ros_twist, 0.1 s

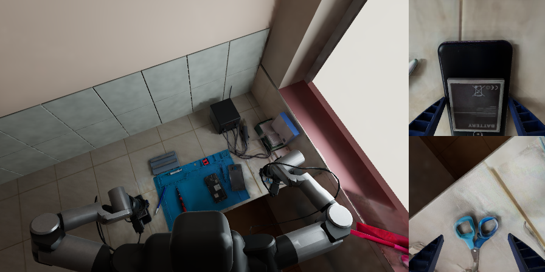R 338 -389 41, 0 0 -100, 30 95 0, 78. L 214 293 12, 0 0 -100, -43 90 0, 76. Camera 75 -42 1254, 39 -1 -92, -5 -100 -1

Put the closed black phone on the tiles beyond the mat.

right_twist: {linear: {x: 0.000, y: 0.000, z: 0.000}, angular: {x: 0.00, y: 0.00, z: 0.00}}
right_gripper: {position: 0.077}
left_twist: {linear: {x: 0.002, y: -0.002, z: 0.004}, angular: {x: 0.00, y: -0.01, z: -0.02}}
left_gripper: {position: 0.091}
